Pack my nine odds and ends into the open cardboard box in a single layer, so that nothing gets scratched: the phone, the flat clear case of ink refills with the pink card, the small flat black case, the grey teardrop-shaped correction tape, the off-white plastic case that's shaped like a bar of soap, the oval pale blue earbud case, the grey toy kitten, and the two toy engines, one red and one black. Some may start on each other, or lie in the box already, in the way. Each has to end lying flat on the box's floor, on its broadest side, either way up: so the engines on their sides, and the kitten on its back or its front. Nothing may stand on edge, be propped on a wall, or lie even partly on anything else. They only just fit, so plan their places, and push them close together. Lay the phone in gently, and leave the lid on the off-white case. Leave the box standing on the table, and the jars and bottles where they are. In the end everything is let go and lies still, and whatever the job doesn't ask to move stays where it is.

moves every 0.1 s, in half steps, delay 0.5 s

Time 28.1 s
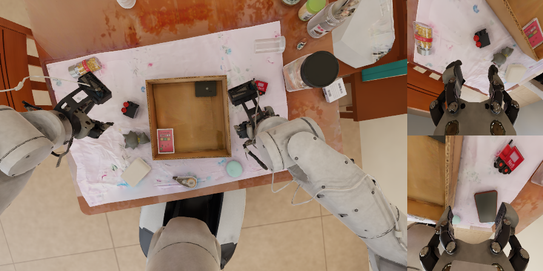C597 R540662241494599511590500544098e597584180 L429653244510599508569499428056e376593176

R529514479496494499500 L501506494495502505500
R524512482498496498500 L499502496
R520510485497496496500 L496500501e491472509
R516510485e506484499 Le489468510
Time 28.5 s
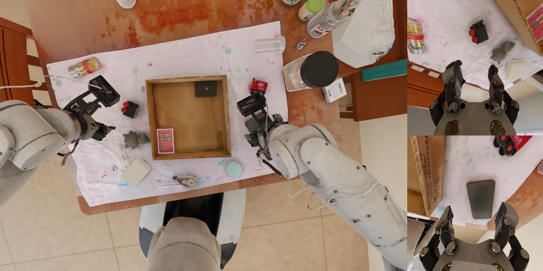C597 R548666236496600508587500550098e602582177 L428654242505600502567499426056e375589181

R515508490498496498500e506484499 L494500501
R517504493
R515504494
R515506492500498498500 Le492468511
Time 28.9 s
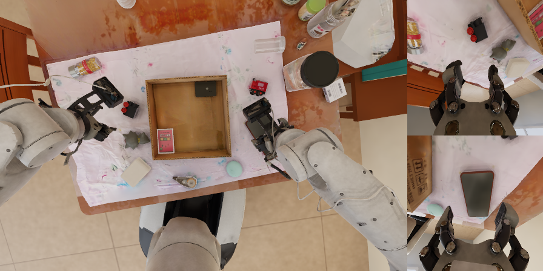C597 R552668233496600506585500553098e604581174 L429655241503600500567498425056e375587183

R513506492 Le490464512
R507504495 L492498503
R504502497e501490504
Re499490504
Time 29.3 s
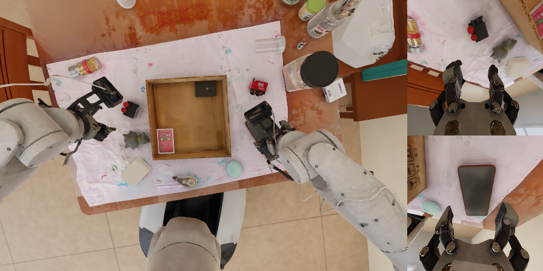C597 R555670231497600504584500555098e605580174 L428655242502600500567498425056e374584184

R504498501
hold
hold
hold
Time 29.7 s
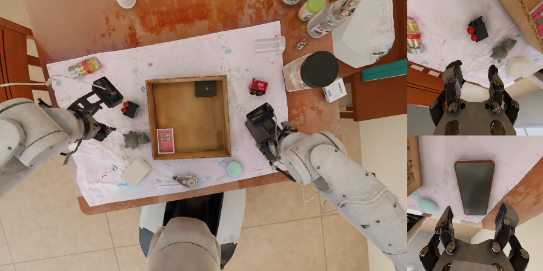C597 R556671229497600504583500556098e606579173 L428655242502600500566498425056e374581185

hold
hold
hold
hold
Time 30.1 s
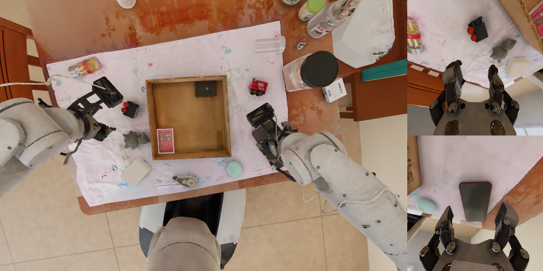C597 R556670230497600504583500556098e606578173 L429655242503600500567498425056e374580185

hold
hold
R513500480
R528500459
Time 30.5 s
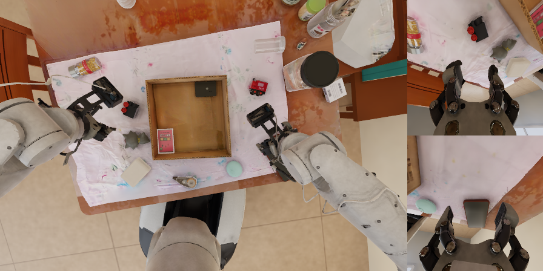C597 R556670230498600504583500556098e606578173 L428655242503600500567498425056e373580185

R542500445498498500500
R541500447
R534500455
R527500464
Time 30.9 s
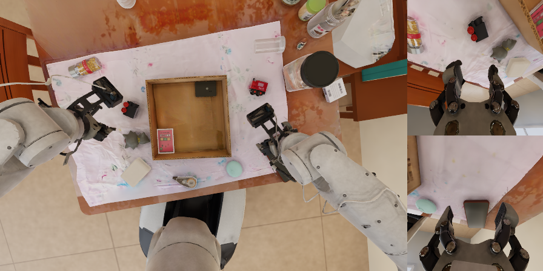C597 R557670228497600504583500556098e608578171 L428655242503600500567498425056e373580185

R520500473
R517500477
R513500482
R512500484
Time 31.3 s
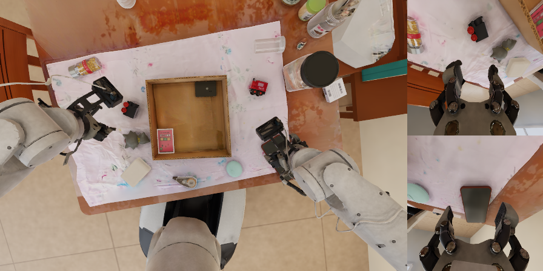C597 R564670219497600503583500556098e613576164 L428655242503600500567498425056e373580185

R510500486
R510500488
R510502488
R508502489
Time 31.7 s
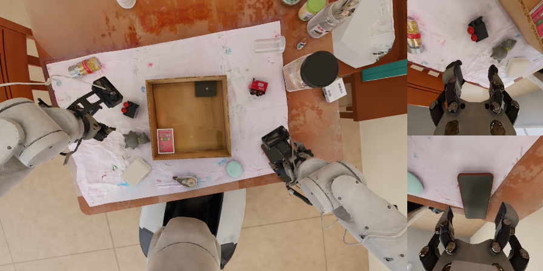C597 R568670213497600503583501556098e616575158 L428655242503600500567498425056e373580185

R507500491
R503500495
hold
hold
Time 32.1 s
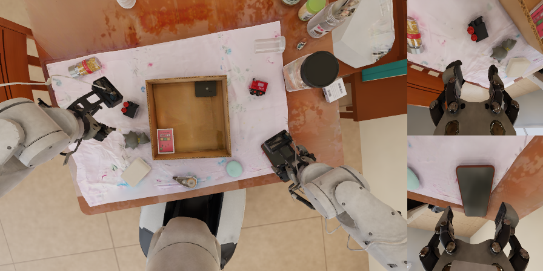C597 R570670211497600504583500556098e617574155 L428655242503600500567498425056e373580185

hold
R502528498
R504556497
R501546494
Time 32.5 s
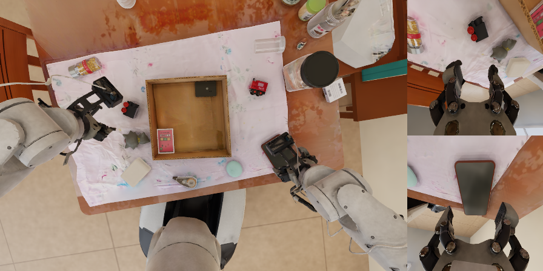C597 R570670210497600504583500556098e618575154 L428655242503600500567498425056e373580185

R499534494
R498534500
R500530498
R500518498
R500508500500500498460
R500504498500500498460
